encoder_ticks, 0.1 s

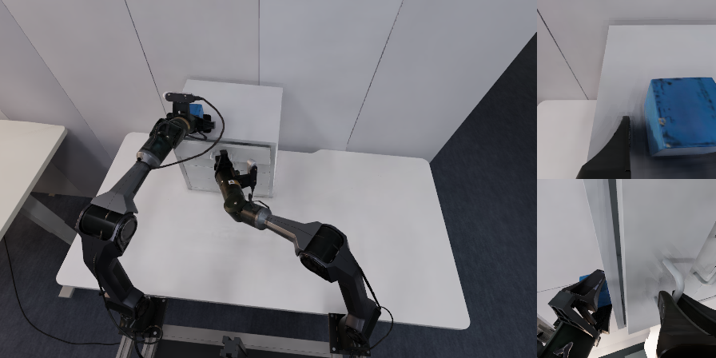R joints 57 120 -92 78 -34 27, 423 126 290, 88 40 -24, -27 1 -96, 6. L joints -15 102 -96 20 35 -25, 528 218 357, 82 0 -58, 0 -100 1, 82. Camera -133 -50 1034, 56 2 -83, 7 -100 2
2701,3416,1003,2941,1660,2356,6,1880,3214,953,2270,2443,1769,82

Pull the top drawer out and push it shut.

2772,3373,1093,2929,1580,2407,0,1885,3232,974,2266,2447,1762,82
